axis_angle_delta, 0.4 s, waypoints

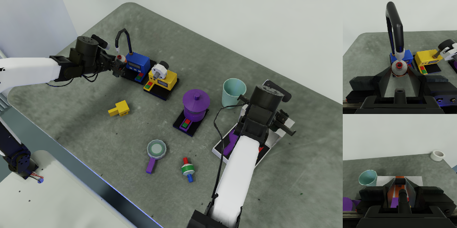R 555 -260 203, 79 -12 -60, -14 -99 0, 26. L 477 286 120, 81 -2 -59, -3 -100 0, 44. Camera 80 -241 821, 40 29 -87, 59 -81 0

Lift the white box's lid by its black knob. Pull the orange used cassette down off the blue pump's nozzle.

right position: 6.3 -0.9 -1.2; rotation: -0.15 -0.99 0.00 5.5; gripper: 1.5
left position: 0.0 0.0 0.0; rotation: -0.53 0.35 -0.77 0.1; gripper: 3.1
